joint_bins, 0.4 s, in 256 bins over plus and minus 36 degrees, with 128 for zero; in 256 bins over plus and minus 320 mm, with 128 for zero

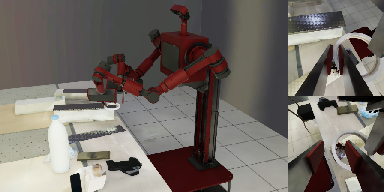R joints 148 -112 -107 -74 26 99 -25, 514 110 178, 28 58 -77, 91 -42 1, 40. L joints -145 -104 109 -60 -51 108 73, 594 83 162, -27 -58 -76, -90 43 0, 11. Torso joints 565. Base. Head 0 45. Camera 1073 1845 875, -36 -87 -34, -92 38 0

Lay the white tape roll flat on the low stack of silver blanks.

128 128 128 130 128 125 128 109 128 128 128 128 128 128 128 0 128 128 128 128 128 128
